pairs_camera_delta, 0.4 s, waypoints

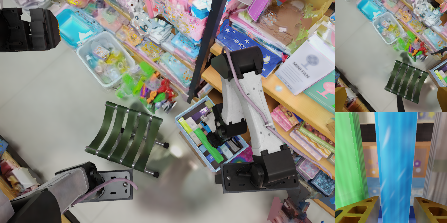R 205 109 1012, -4 24 97, 81 -56 17, 33. L -266 -144 437, -4 -25 97, 100 -6 3, 94. Camera 704, 0 -28 -96

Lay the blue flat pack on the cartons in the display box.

R: position x=-6 y=-28 z=-23 rotation rx=+3.1 ry=-0.7 rz=+0.5 grip=-1 | L: position x=+0 y=+0 z=+0 rotation rx=+0.1 ry=+0.0 rz=+0.0 grip=+1
